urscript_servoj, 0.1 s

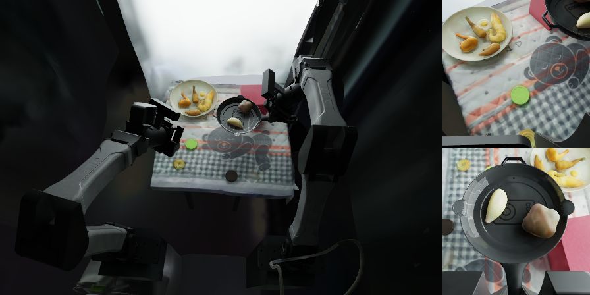R joints 0 125 120 -82 -36 -85, 430 -188 130, 5 58 -81, 100 -8 0, 16. L joints -13 76 49 -20 12 13, 323 150 105, 61 -35 -71, -50 -87 0, 57. Camera -102 -26 849, 49 1 -87, 5 -100 2
servoj([-0.0019, 2.1774, 2.0903, -1.4254, -0.6204, -1.4782]) # right
rq_move(200) # right
servoj([-0.2216, 1.3317, 0.8561, -0.3417, 0.2154, 0.2182]) # left
rq_move(59) # left

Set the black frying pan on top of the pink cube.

servoj([-0.0339, 2.2090, 2.2008, -1.3077, -0.5877, -1.1653]) # right
rq_move(255) # right
